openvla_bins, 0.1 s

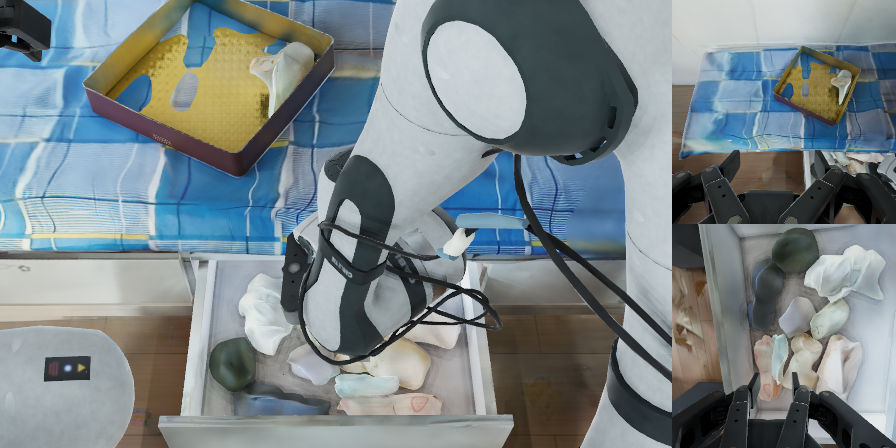R 35 161 1041, 3 64 77, 5 -77 63, 42. L -333 -166 731, 1 10 99, 100 2 -1, 89. Camera 851, 0 -57 -82

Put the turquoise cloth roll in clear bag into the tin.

128 130 131 127 129 128 121 128 128 128 128 128 128 254
